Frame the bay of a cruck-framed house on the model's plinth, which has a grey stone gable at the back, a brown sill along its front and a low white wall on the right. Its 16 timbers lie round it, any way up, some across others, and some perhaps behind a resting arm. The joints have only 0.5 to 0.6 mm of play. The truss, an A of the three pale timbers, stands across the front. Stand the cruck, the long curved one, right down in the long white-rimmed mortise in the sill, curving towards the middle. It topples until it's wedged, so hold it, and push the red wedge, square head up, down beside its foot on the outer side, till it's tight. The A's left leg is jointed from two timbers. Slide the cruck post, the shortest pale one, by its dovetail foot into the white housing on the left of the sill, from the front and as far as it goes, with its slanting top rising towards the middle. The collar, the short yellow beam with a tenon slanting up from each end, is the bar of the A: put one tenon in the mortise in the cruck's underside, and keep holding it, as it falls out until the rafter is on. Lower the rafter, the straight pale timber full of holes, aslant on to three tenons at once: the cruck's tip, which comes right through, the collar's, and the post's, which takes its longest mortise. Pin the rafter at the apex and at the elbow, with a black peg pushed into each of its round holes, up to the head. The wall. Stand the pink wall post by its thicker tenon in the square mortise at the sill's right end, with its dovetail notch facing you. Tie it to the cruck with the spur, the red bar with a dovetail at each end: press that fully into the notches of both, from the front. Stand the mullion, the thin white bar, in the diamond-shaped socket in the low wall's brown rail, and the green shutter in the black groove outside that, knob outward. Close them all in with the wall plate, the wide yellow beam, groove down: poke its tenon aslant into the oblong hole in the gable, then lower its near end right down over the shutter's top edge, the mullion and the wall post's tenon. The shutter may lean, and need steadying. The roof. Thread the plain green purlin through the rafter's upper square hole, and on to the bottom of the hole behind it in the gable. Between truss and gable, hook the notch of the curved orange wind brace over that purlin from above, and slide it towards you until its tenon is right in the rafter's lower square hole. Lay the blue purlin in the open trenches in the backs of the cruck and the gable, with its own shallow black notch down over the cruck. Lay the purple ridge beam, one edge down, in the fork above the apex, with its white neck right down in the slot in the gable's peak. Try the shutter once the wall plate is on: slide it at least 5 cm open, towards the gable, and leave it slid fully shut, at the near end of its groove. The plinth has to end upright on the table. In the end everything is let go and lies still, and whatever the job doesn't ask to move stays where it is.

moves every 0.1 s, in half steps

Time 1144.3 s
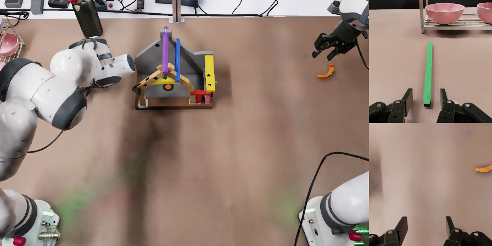C564 R627720432476597499597524505061e632616319 L371779431414550496495500600045e411658351

hold
hold
L500498500500498500460
L500498500500498500460
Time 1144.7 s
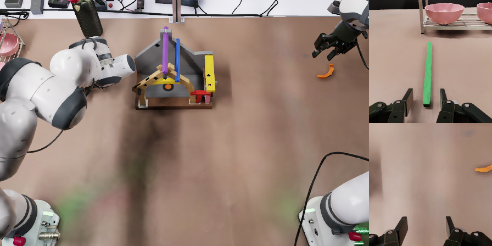C564 R627720432476597499597524505061e632616319 L370779431414550496495500600036e411658351

L500498500500500500460
L502496501500500500472
L503496499500500500487
L503496499500500500488
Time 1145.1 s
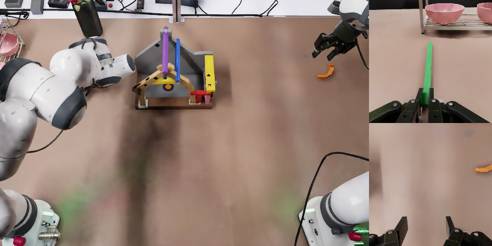C564 R627720432476597499597524505061e632616319 L370779431414550496495500600011e411658351

L503496499500500500488
L502496501500500500488
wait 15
R494474499 L499486497
R488448497 L499470497
R469428490500498500500 L499458497
R451418484501496498500 L499450497
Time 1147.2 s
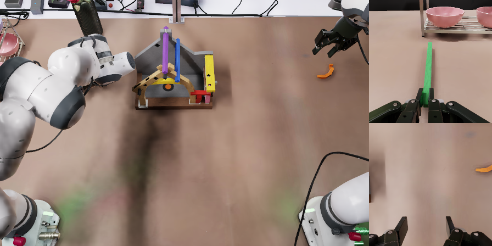C564 R625714432476597499597524505061e632616317 L371775432414550495494499600011e410656351

R452430482504496498500 L498456496
R440442479506488494500 L495462492491508504490
R432452474506482490500 L495466490484516507490
R422456470507476488500 L494466487478520509490
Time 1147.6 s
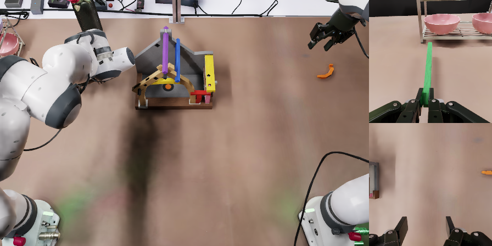C564 R616704430479598500597521512061e632615312 L371769432413549496497503600011e409653349

R440470474505482492500 L497476486481516507490
R439474473508482491500 L497472482480518509490
R440474472509480489500 L497466482478522509490
R426472468510476488500 L498458477473524509490
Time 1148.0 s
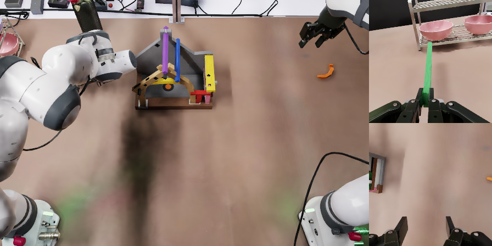C564 R606699428484599502596515523061e632614308 L371765431411545499505512599011e409651347

R441480470508482491500 L497466479480518506490
R438482468507480493500 L500462474479518508490
R436482467510478492500 L499458471476520508490
R428480464511476490500 L501454465472524511490
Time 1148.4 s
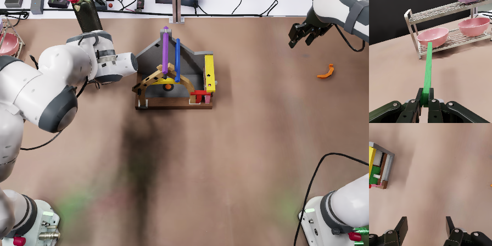C564 R596695426489599505594509534061e631614306 L371760429409541502513523596011e409647344

R444486469510480492500 L502464471479520508490
R438486468511480493500 L503462464479520508490
R434486470511478493500 L506458461478520509490
R425484469514476492500 L507454455474522512490
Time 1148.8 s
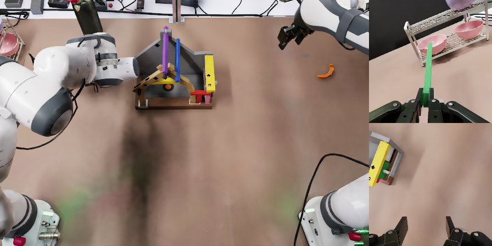C564 R585691422492599508590503544061e631614303 L373754425407537507520534592011e409643340

R441490477513482494500 L506464461479518508490
R437488477513480494500 L510464457479518508490
R434488477515478495500 L513460454475520510490
R422484474516474493500 L514454447474524512490
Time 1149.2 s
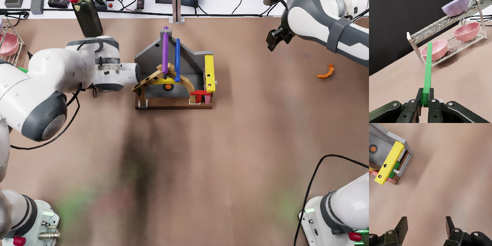C564 R575688419495599513585497553061e630614301 L374748420406532511525544586011e408639335

R440490479512480496500 L512466458479518508490
R436488478514480497500 L516466451478518509490
R432486481515478495500 L520462446476520511490
R421484479518474495500 L526458440473522514490
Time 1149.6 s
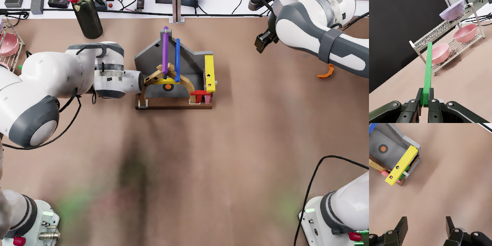C564 R565686416496598519578492562061e630614300 L377742414405528516529554579011e406634330

R438488482514480497500 L521468452479518511490
R433486482514478497500 L525466449478520509490
R430484484515478498500 L525464445476520511490
R419482482517474496500 L530460436473522514490
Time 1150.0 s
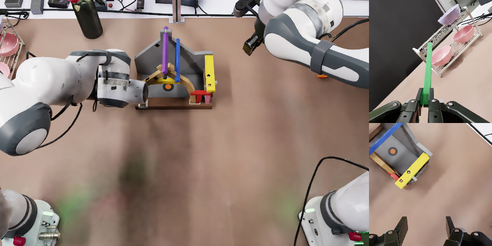C564 R554683412496597525571486569061e629614299 L382737407405524521532564570011e405631325

R436486486513478499500 L524470451479518511490
R430486487513478499500 L529470447479520511490
R425486491515476498500 L533470443477520514490
R412484490518470497500 L539466435473522516490
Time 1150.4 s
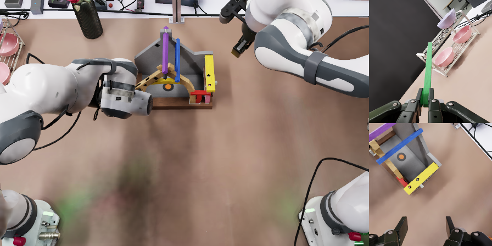C564 R544680409494595531563480575061e628614298 L387732399406519527532572561011e403627320

R430490491513476499500 L532474449480518513490
R424492493513474499500 L537476445480518513490
R418494498514472497500 L541476443477518514490
R404494499517468496500 L549474434474518519490
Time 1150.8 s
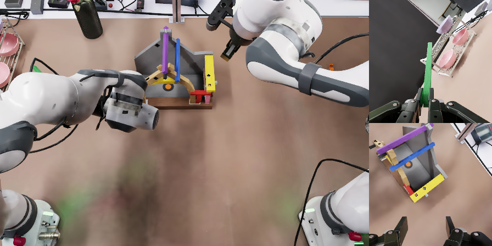C564 R534677406491592537555473579061e627614298 L394728391407514534531580552011e403626316

R421500502511472497500 L537482445480514513490
R417506504511472497500 L542484441480514513490
R415508508513470499500 L543488435476512516490
R403508508515466498500 L551486426472514518490
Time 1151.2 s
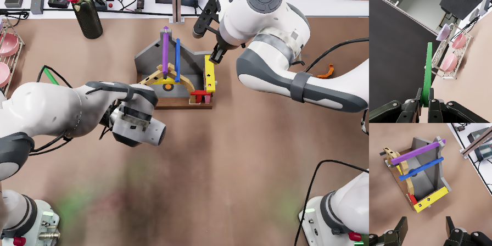C564 R523676404487590542546467583061e625614299 L401724385410509542528586542011e404625312

R418510507511472497500 L540492436477510514490
R423516510507478497500 L545494432477508514490
R427522515506482499500 L549496429476508516490
R423526520506484499500 L558496426474508519490
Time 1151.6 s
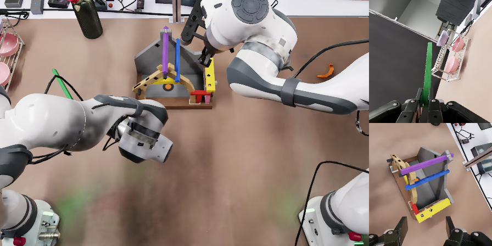C564 R514677403484588545538463585061e622614302 L409721377413504549523592533011e405625308

R434526518503486499500 L549500437477506514490
R443536523501490498500 L558504437478506517490
R451542529500492500500 L564508439477506518490
R454548532 L574510435476506523490
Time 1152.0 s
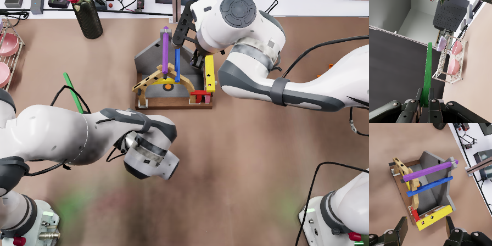C564 R508680405482587545535462586061e618615305 L418719369417502556518596523011e407626305

R461542528 L561514444480502521490
R469532523 L568520444481502523490
R475520517 L573524444480504525490
R479512515 L582526441477506528490
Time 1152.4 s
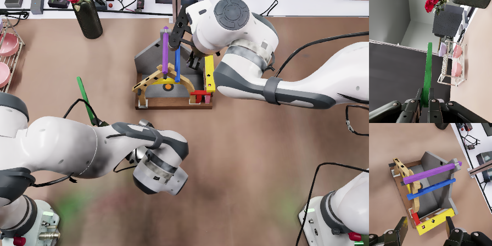C564 R506684406482588545534463586061e616615308 L427718363421497561509598516011e411628302

R483508513 L563526452482502522490
R483510513 L569528454482504524490
R483512513 L574528457482504529490
R484512511 L582528457480506532490
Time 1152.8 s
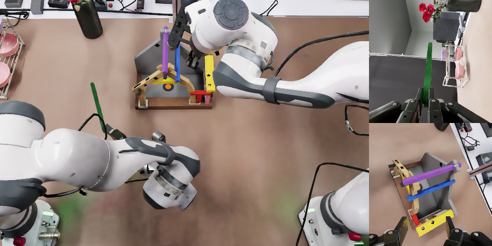C564 R505684407482587545534462586061e615615309 L437718357425494566499600508011e417633300

R487510509 L594530460480510535490
R492506505 L604532466481514538490e575574490
L596532475484514537490e568570493
R501496498 L596538482484514540490
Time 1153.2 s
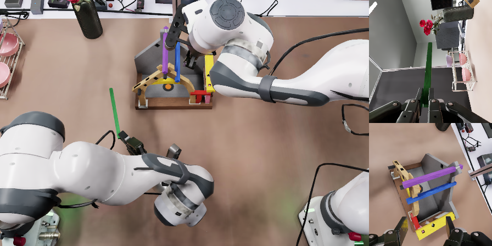C564 R504685408481587545533463587061e614616310 L450719352432488572483599501011e424639298

R504494498 L598542491484514544490
R504496498 L580538496487510536490
R506498499 L581540503487510539490
R507500497 L584542510487512546490
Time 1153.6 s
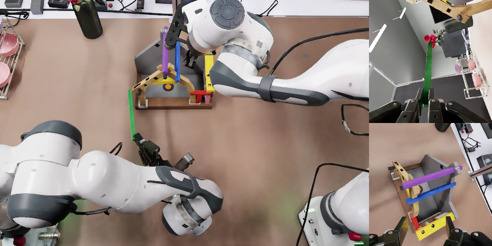C564 R503685408481587545533463587061e614616310 L461722352441481579466594498011e430646297

R507500497 L584542524487516551490
R505500496 L577544532488516554490
R505500496 L553540524492510542490
R505500496 L537538531494508539490
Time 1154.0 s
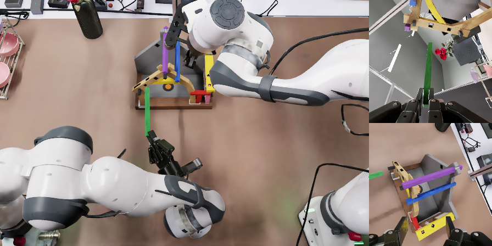C564 R503685408481587545533463587061e614616310 L471724356454472584446584498011e434652297

R505500496 L530532535495506535490
R505500496 L523528538496506533490
R505500496 L516528538495506527490
R505500496 L509530534494504525490
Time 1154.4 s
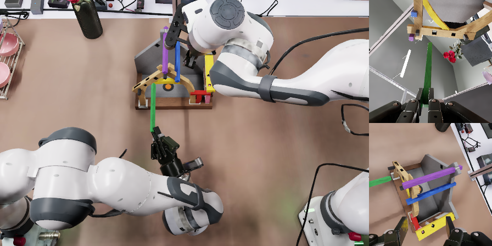C564 R503685408481587545533463587061e614616310 L475725361460466585436577500011e436654297

R505500496 L505530534492504521490
R507500497 L501530529492504516490
R507500497 L500530531494502513490
R507500497 L498530529494502510490
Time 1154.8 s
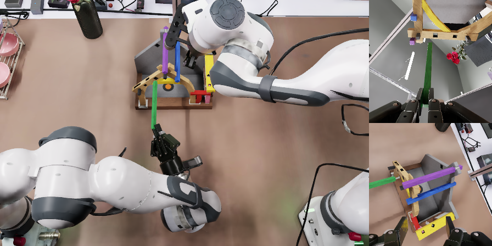C564 R504685408481587545533463587061e614616310 L475725363463465586432574501011e436655298

R504500498 L499530532494502510490
L499530528492502509490
L500530523492500509490
L498528518492500509490
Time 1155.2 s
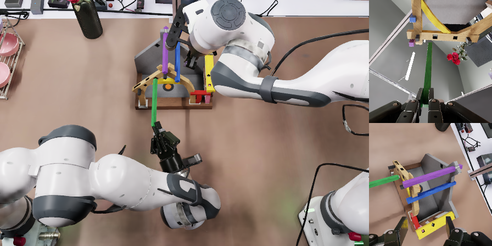C564 R504685408481587545533463586061e614616310 L475725365463465586432573501011e436655299

L500528514493500507490
L501528513493502507490
L501528513493502507490
L500524512496502507490
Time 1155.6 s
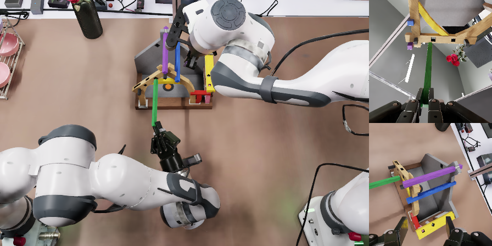C564 R504685408481587545533463586061e614616310 L476727366464466587431572500011e436655299

L497518508
L498510503
L500504500
hold
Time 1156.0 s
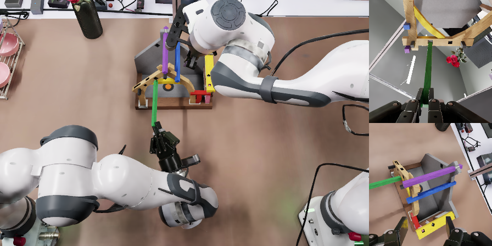C564 R504685408481587545533463586061e614616310 L475729367465466587429571500011e437656299

L501496498
L501496498
L501496498
L501496498
L501496498
L501496498
L501496498
L501496498
L502496501
L500496504
L499498509499498497490
L498500511500498496490
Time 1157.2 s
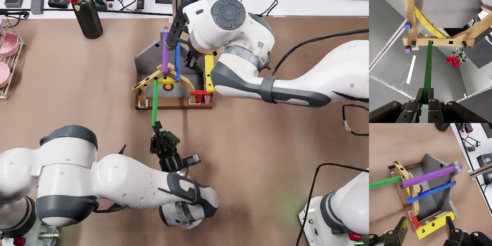C564 R504685408481587545533463586061e614616310 L475728367465466587430571500011e436656299

L498500511
L498502511
L497504508
L497504508
L496506507
L496506507
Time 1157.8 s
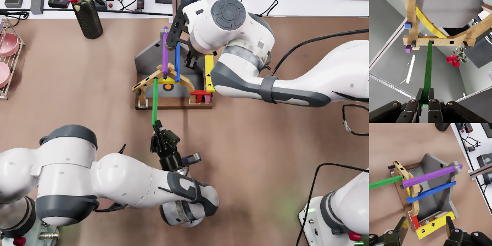C564 R504685408481587545533463586061e614616310 L475728368464466587430571499011e436656299

L497504505
L498504503
hold
hold
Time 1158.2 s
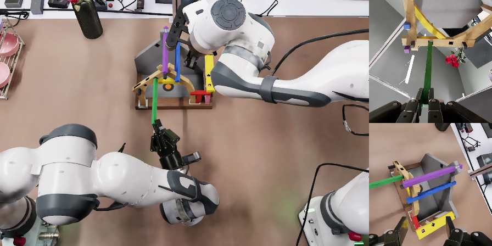C564 R504685408481587545533463586061e614616310 L475728369464466587431572499011e436656300

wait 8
L498504499
L497504501
L498504503
L499504506
L497504508
L497504512
L498502515
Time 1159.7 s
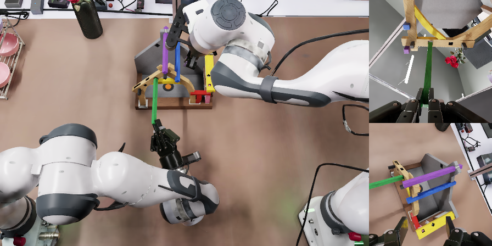C564 R504685408481587545533463586061e614616310 L475729370464467587431572499011e436656300

L498502515
L500502512
L501500510
L502500508
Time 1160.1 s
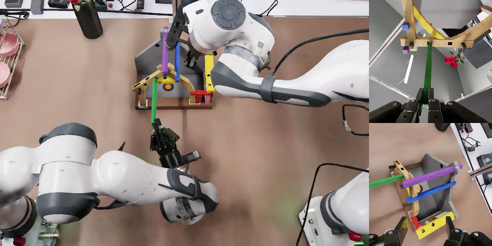C564 R504685408481587545533463586061e614616310 L475729370463467587431572499011e436656300

L502500508
L502500508
L502500508
L503500507
L501500506
hold
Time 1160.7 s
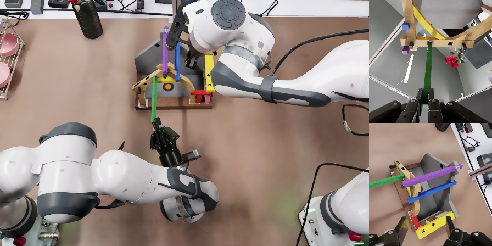C564 R504685408481587545533463586061e614616310 L475729371463466587431572499011e436656301

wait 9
L500500500501502498490
L500498504
L500498504
L500500504
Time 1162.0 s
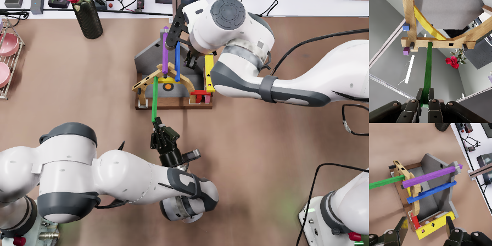C564 R504685408481587545534463586061e614616310 L475729372464466587431572500011e436656301

L497500505
L497500505
L497500505
L497500505
L497500505
L498500503
hold
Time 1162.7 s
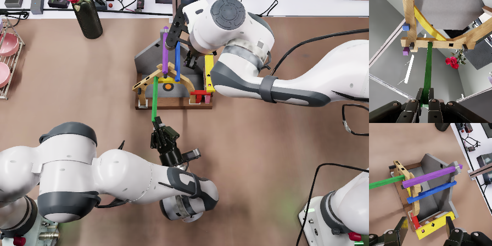C564 R504685408481587545534463586061e614616310 L475729372464466587432573500011e436656301

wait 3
L499498502
L500498504
L499498509
L499498513
L500500523
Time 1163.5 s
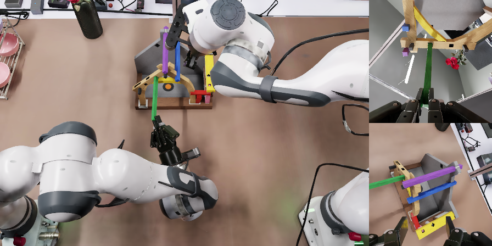C564 R504685408481587545534463586061e614616310 L475729374464466587431573500011e436656301

L500500531
L500500538
L499500539
L500500538
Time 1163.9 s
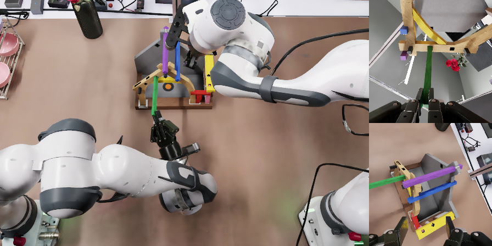C564 R504685408481587545534463586061e614616310 L475729379464466587432573501011e436656303

L502500534
L502500530
L501500536
L502502542
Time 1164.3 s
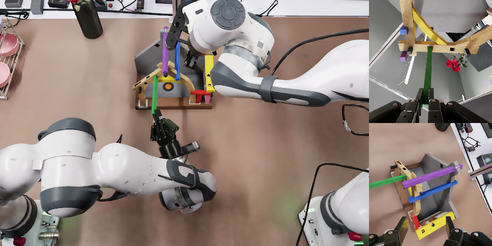C564 R504685408481587545533463586061e614616310 L475729380465466587432573501011e436656304

L502502546
L502502546
L502502549
L503502547
